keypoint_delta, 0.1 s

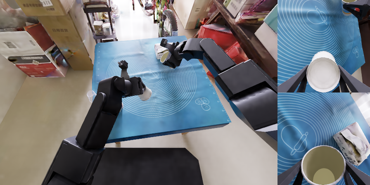R 152 484 496, -38 79 48, 42 -31 85, 66. L -1 464 291, 53 74 42, 84 -53 -11, 54. Base. Camera 588, 0 86 50, 100 0 0

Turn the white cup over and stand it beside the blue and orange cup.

R494506493475479515481486504 L481493509512477505530488501 B500500500
